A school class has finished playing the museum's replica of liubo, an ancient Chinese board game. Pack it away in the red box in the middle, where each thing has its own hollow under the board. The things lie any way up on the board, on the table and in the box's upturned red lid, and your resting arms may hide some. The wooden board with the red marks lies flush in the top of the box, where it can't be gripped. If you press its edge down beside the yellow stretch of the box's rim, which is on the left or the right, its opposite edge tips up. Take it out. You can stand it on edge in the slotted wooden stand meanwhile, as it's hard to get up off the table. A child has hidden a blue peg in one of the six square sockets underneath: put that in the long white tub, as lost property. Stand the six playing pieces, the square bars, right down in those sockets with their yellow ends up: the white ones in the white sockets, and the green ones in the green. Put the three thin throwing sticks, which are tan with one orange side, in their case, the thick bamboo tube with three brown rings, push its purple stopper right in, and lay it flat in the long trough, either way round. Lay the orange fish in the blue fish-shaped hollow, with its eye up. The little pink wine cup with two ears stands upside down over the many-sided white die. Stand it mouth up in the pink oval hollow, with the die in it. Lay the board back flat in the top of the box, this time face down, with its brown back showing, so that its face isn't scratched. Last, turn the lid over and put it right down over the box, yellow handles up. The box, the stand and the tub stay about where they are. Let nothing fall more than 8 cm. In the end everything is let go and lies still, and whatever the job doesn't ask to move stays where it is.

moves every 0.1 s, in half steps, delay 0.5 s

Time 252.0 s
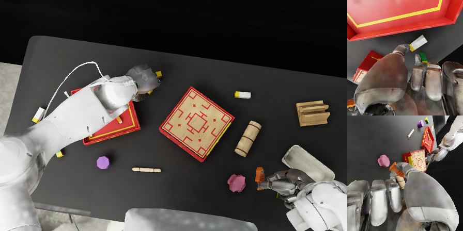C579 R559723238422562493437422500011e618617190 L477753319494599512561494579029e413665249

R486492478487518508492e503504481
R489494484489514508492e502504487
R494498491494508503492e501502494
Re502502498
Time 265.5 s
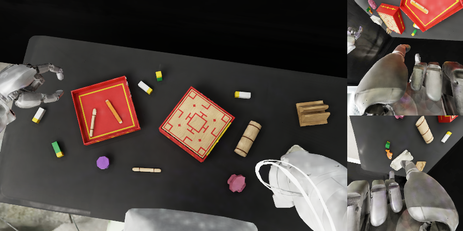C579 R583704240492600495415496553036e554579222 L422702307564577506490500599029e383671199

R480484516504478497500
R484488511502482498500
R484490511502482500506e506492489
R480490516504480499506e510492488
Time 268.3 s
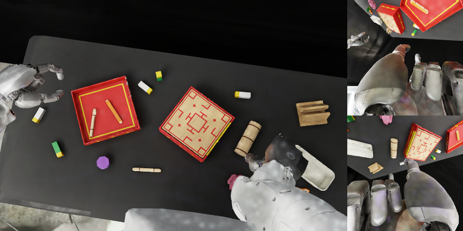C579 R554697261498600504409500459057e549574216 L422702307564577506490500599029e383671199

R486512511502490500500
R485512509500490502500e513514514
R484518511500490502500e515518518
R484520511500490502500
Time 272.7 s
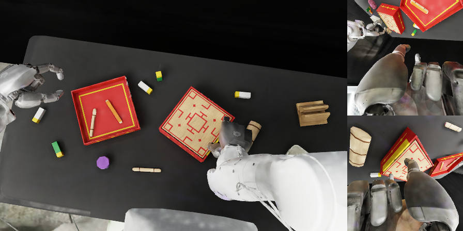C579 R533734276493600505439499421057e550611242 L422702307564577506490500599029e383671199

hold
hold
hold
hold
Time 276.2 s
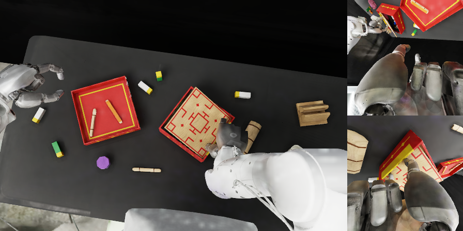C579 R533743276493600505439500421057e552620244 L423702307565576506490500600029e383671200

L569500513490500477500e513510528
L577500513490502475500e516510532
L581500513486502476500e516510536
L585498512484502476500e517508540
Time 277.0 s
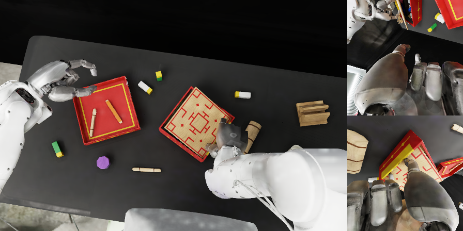C579 R533743276493600505439500421057e552620244 L448704311584554497493517598029e388675210

L591502497473504486500e521492551
L586504493472506491500e521486551
L580508491468506493500e523482551
L573512488469504497500e523478549
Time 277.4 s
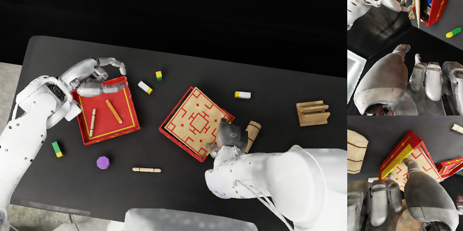C579 R533743276493600505439500421057e552620244 L466704311591539488498532595029e391676217

L564516485468504501500e520474547
L554518485468504505500e520470547
L542522485469502507500e520466543
L530526485469500511500e517464542
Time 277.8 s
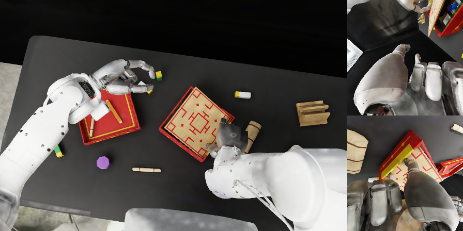C579 R533743276493600505439500421057e552620244 L485706310594526477506552585029e396674228

L520528486470500515500e517462538
L509526490472498517500e516460536
L499526494475496518500e514458532
L489526498477496518500e513458528
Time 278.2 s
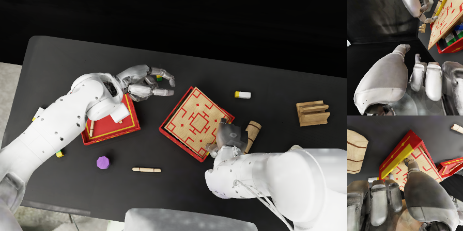C579 R533743276493600505439500421057e552620244 L498711306593521469507572569029e400668238

L482522499479494518500e510460525
L476520502481492517500e507460519
L472518505483492517500e507464517
L470514505485492517500e506466513
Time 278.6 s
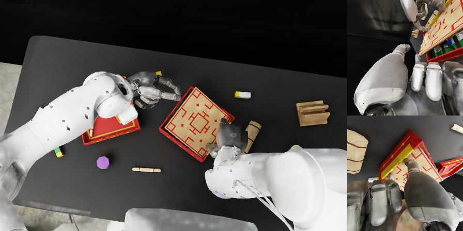C579 R533743276493600505439500421057e552620244 L501718303591524465497586551029e403660245

L470510505488492514500e504468511
L473508507490492512500e503474508
L477504506491494510500e503480506
L483502505495496507500e503486504
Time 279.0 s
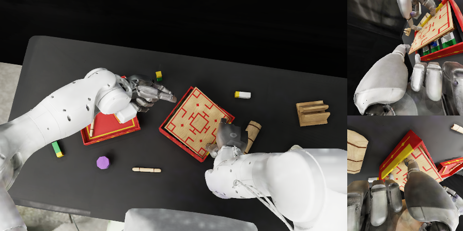C579 R533743276493600505439500421057e552620244 L497723302589530465483592536029e406652250

L490502504497498505500e502492502
Le502496502
hold
hold
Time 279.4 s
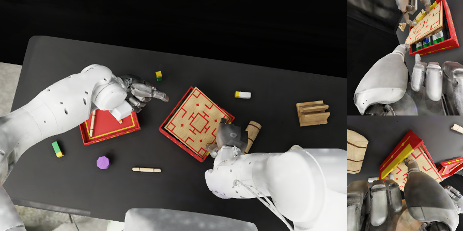C579 R533743276493600505439500421057e552620244 L491726303587535467472593526029e407646252

hold
hold
L511504496500500500495
L521508492500500500495
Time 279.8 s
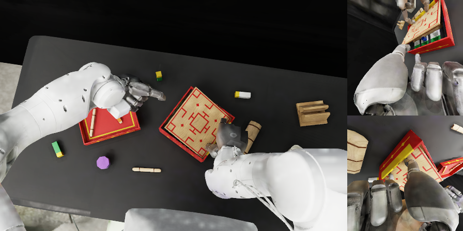C579 R533743276493600505439500421057e552620244 L489726304587537467469592524029e407644253

L525510490
L525512492e523488514
L525512492e527484518
L525508494
L525510492
L525510490
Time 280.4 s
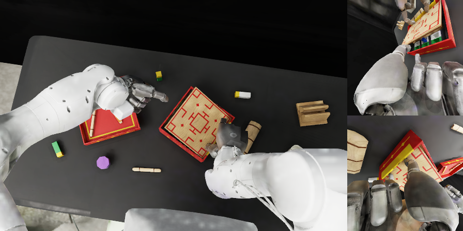C579 R533743276493600505439500421057e552620244 L492727303587537467469592524027e409645254

L525510490498500498500
L525512490e529492513
L523512492e529488513
L525506494
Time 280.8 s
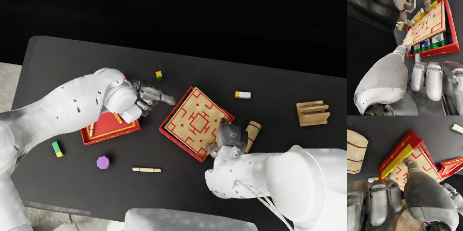C579 R533743276493600505439500421057e552620244 L497729301587537467469592524027e413643256

L523510492
L519508493
L510504496500500500475
L504502497500500500475e509494505
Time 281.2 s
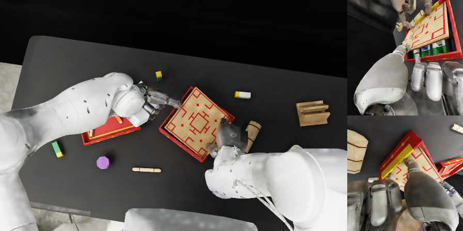C579 R533743276493600505439500421057e552620244 L502732299587536467470593522027e417644258

R500500500 L500500500
R500500500 L500500500
hold
hold
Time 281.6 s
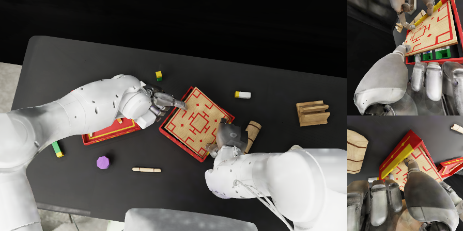C579 R533743276493600505439500421057e552620244 L506733298587536467470593523016e420644259

hold
hold
R503490495
R509480492
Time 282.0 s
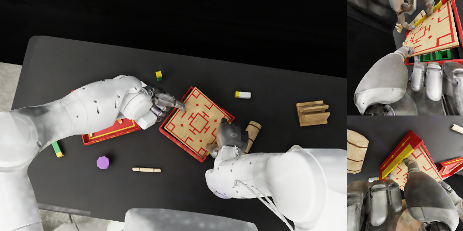C579 R533742276493600505439500421057e552619243 L506734297587536467470593523006e421643260

R511474494
R510482496
R506488499502496500500 L500488500
R506492497502490500500 L500476500e503472504
R508492497500488500500 L500472502e503466504
R508492497500490500500 L502470502
R507492495500490500500 L500474500
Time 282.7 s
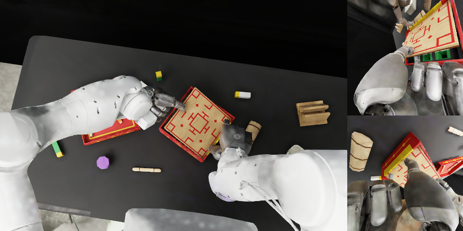C579 R535739274493600504439499421057e553616243 L506734297587536467470593523006e421643260

R505494495500492500500 L498476502
R506494497500492500500 L500478502
R506494497500492500500e520496497 L500482502
R508492497500490500500e524494496 L500490500e511478502
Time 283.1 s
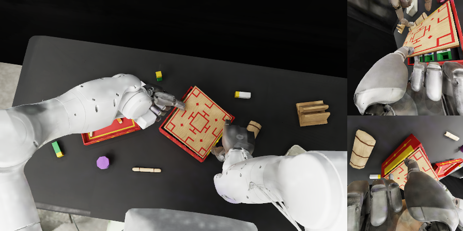C579 R536737274493600504445500417057e554613242 L506729297587536467470593523006e421639260

R509492494500488500500 Le513480506
R509492494500488500500 L502496502
R508492497500488500500
R508492497500490500500
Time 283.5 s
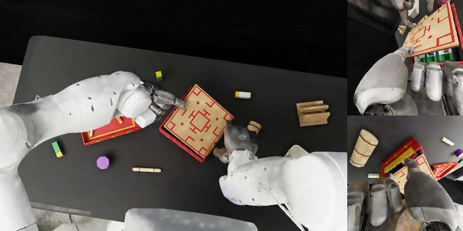C579 R537736273492600504451500413057e556611242 L506725297587536467470593523006e420636260

R506492497500490500500e528496495
R504494497500492500500e532500495
R508496497500496500500 Le513488504
R506496497500494500500 Le513486504
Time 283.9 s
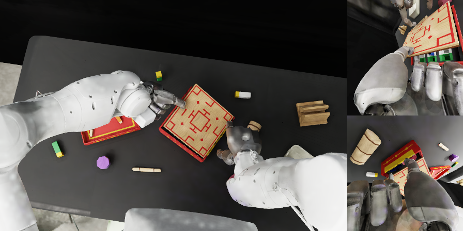C579 R538734272492600503459499409057e559610241 L506724297587537467470593523006e421633260

R504496497500494500500
R504496497500494500500
R506496497500494500500e525500494
R506496497500494500500e529500493
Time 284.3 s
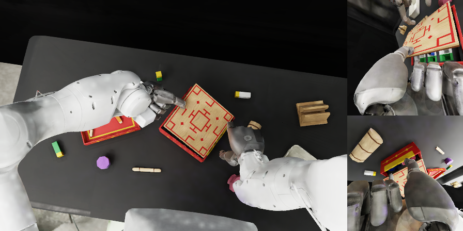C579 R540732271492600503465499406057e563608240 L506724297587536467470593522006e421633260

R506496497500494500500
R504496497500494500500
R504496497500494500500 Le511492502
R504496497500494500500 Le511490502
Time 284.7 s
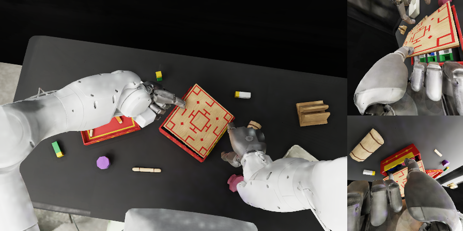C579 R540732270492600502470499405057e564607239 L506724297587536467470593523006e423631261

R506496497500494500500e521498494
R506496497500494500500e525500492
R504498499
hold
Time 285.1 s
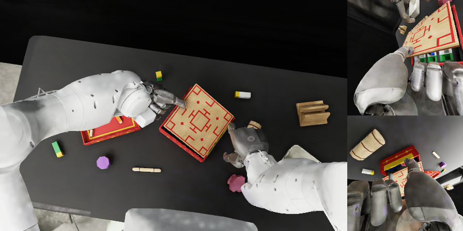C579 R541731270491600502474499403057e568607238 L506724297587536467470593523006e423631261

hold
hold
R494496503502498502500e504498497
R477482510506490509500e517496493
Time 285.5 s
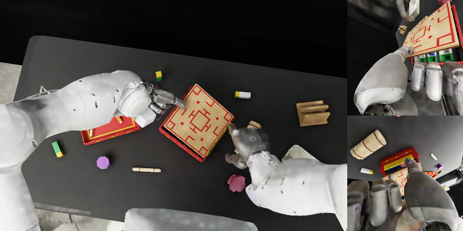C579 R542730269491600501478499402057e571606237 L506724297587536467470593523006e424630261

R459462519509480517500e536490484
R446440527514470524500e552488473
R441418532521462529500e567488464
R443398532529456528500e575490453
R452384528535452525500e580492444
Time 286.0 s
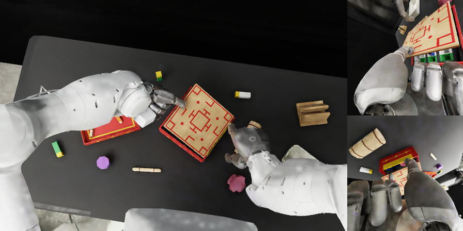C579 R541729270490599502480500402057e572606236 L506724297587536467470593523006e424630261

R467376522540450520500e580496436
R484374515543452513500e577500430
R501380506545454504500e572506425
R518394501546460498500e566510424
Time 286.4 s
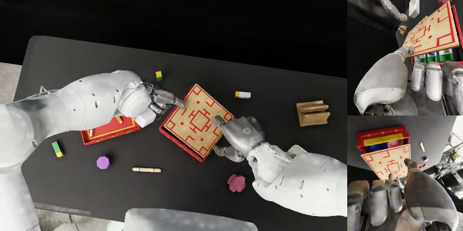C579 R528715275470595510505512401057e584604230 L506724297587536467470593523006e424630261

R532410499543466493500e557514427
R538428498539472489500e545516433
R538446498533480488500e535516445
R532462497524488488500e525512457
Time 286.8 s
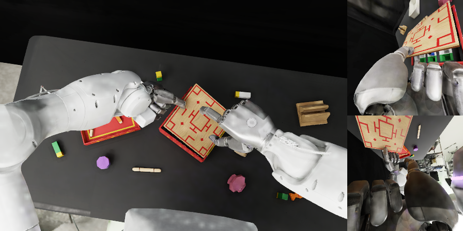C579 R521688279453586522538542418057e600604217 L506724297587536467470593523006e424630261

R520478499515494491500e514508475
R508492501506496497500e505504491
hold
hold
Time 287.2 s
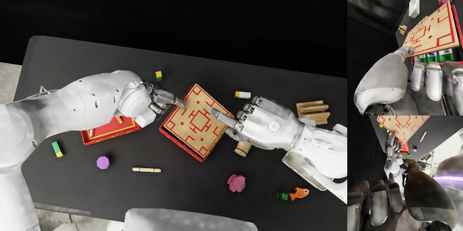C579 R527671278451580536558560446057e611606203 L506724297587536467470593523006e424630261

hold
hold
L497500492493498497496e494502499
L487492470478494488496e479502493
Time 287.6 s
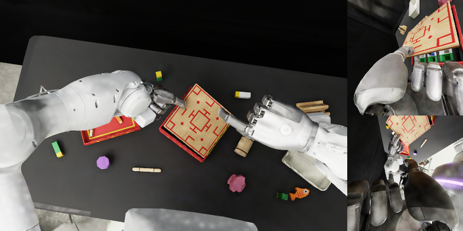C579 R531667278453579541564562454057e614608198 L506724297587536467470593523006e424630261

L474482446461488476496e457502485
L469464434450480466496e441502478
L469446434444476457496e434504471
L468430445445474449496e431506465
L467422461451470448496e435506462
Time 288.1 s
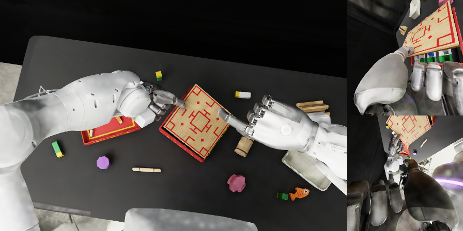C579 R531667278453578541564562454057e614608198 L505723294589530466474595515006e421630260

L466424477459470450496e443504463
L470436491471476460496e456506469
L479462495484486476496e474504480
L492486499494496491496e491502493
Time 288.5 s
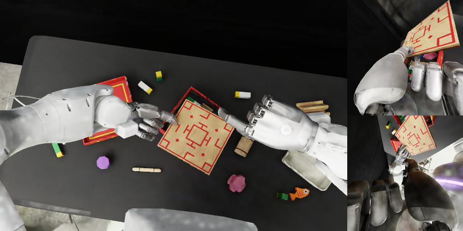C579 R531667278453578541564562454057e614608198 L500714282597494475501598479006e411631255

hold
hold
hold
hold
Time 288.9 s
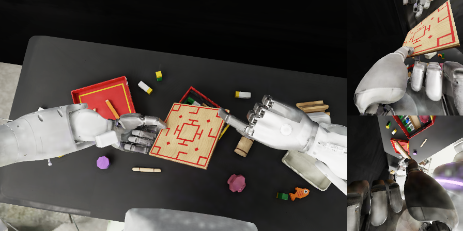C579 R531667278453578541564562454057e614608198 L494700278591459500537583458006e401632249

L515498504493494493496e505512505
L547492512480480477496e519538515
L566494519470468467496e528558520
L551502516473474474496e525552514
L521506503488490490496e511524506
hold
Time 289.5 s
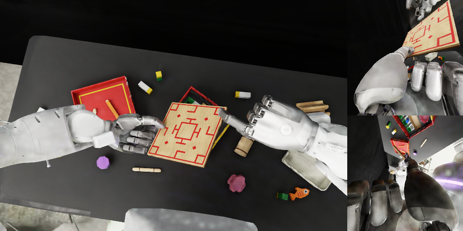C579 R531667278453578541564562454057e614608198 L494698278590456502540580456006e400633249

hold
hold
hold
R496506503500500500485
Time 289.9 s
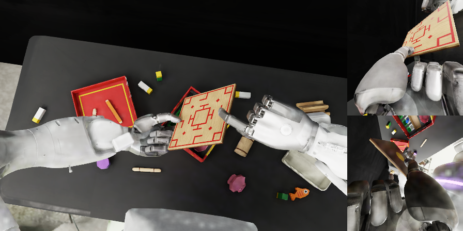C579 R531667278453578541564562454057e614608198 L504697281578443525561563453006e404641251

R493510507500500500485
R495506507500500498494
R495506505500500498484
R493508507500500500483
R493510507500500500494
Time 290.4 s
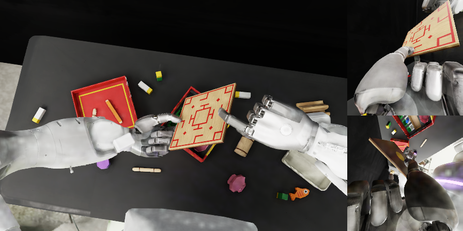C579 R531667278453578541564562454054e613608198 L504697281578443526562563453006e404642251

R495508505
R495506505
R497506505
R497508505
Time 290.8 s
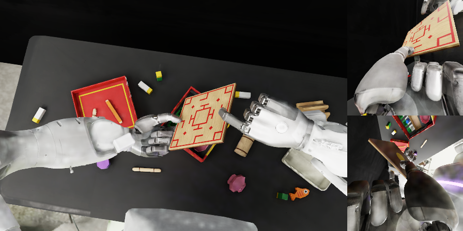C579 R529668280454579540564561454029e612608200 L504697281578443526562563453006e404642251

R496506503
R496506503
R496506503e504512501
R498504502e504514501
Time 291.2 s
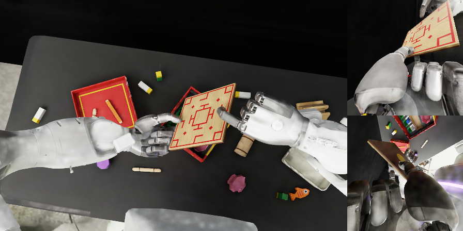C579 R528670281454579540564561454025e611608203 L504697281578443526562563453006e404642251

R500506502
R498506502
R496506503
R497506505
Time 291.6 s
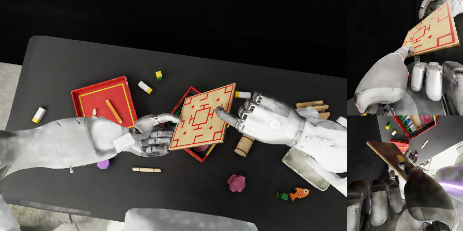C579 R527671281453579540564561454025e611608204 L504697281578443526562563453006e404642251

R497504505
R496504503
R498504502
R500502502502500498474
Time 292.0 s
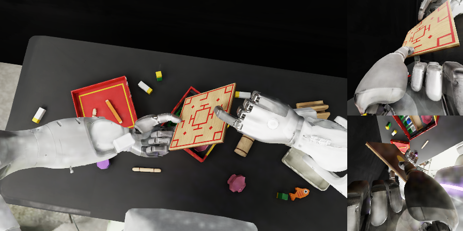C579 R527672282454579540564561454025e611610205 L504697281578443526562563453006e404642251

R500500500502500498474
Re504508499
Re504510499
hold
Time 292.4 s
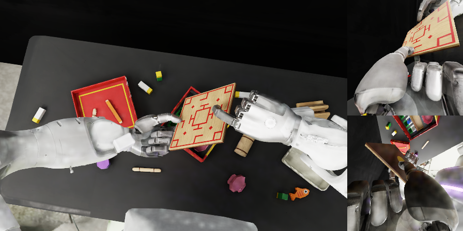C579 R526673283454579540564561454025e611610206 L504697281578443526562563453006e404642251

hold
hold
hold
hold
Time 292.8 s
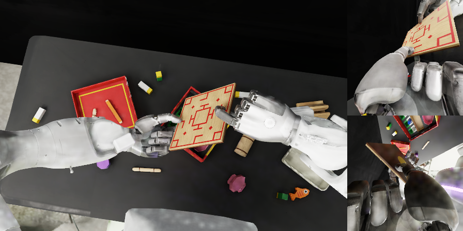C579 R526673283454579541565561455006e611611206 L504697281578443526562563453006e404642251

L500500502500500500518
L500500502500500500518
L498498500500498500513
L500498500
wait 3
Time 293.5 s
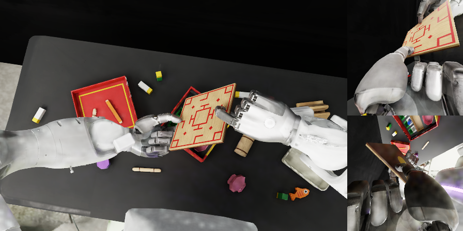C579 R526673283454579541565561455006e611611206 L504697281578443526562563453012e404642251

L493506497
L487510494
L483512495
L485510496
L487508496
L489508496
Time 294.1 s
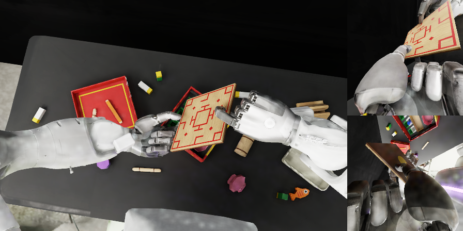C579 R526674283454579541565561455006e611611206 L504697281578443526562563454020e404642251

L491508495
L491506495
L491506495
L493506495
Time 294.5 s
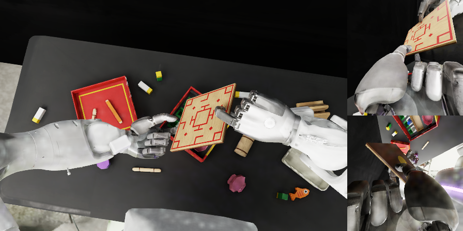C579 R526673283454579541565561455006e611611206 L501700280578443527562563454020e403643250

L495504497
L498490498
L500476498
L500478498
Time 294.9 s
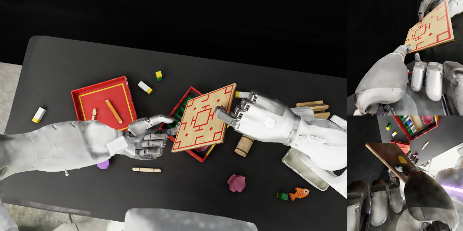C579 R526673283454579541565561455006e611611206 L499701280578443527562563454020e402643250

L498490498
hold
hold
hold
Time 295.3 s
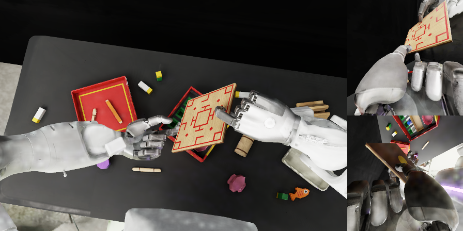C579 R526673283454579541565561455006e611611206 L498700280578443527562563454020e401643249

hold
L502500498e500500500
L502504498502502502500e500500502
L501508496505504505500e500500502
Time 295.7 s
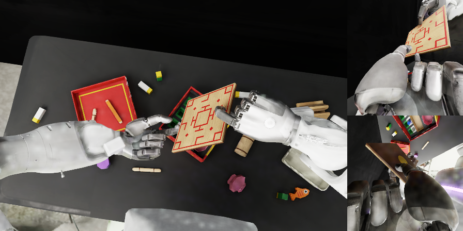C579 R526673283454579541565561455006e611611206 L498698279578443527562563454020e400641248

L501512492508506509500e500498500
L498518490510508510500e500498500
L498522490513508514500e500500500
L498526488515510516500e500498500
L496530489519510517500e502498502
L494534489521512519500e502498502
L492536489524514520500e500498500
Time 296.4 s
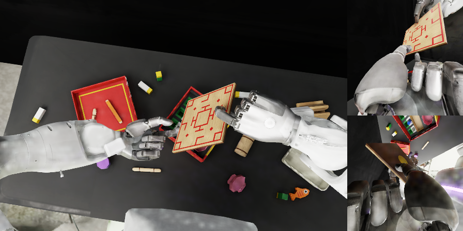C579 R526673283454579541565561455006e611611206 L498700278581445521557568454020e400641248

L488540490526514524500e500498500
L486542492528514524500e500496500
L483544495532514523500e502498502
L479546497535516525500e502496502
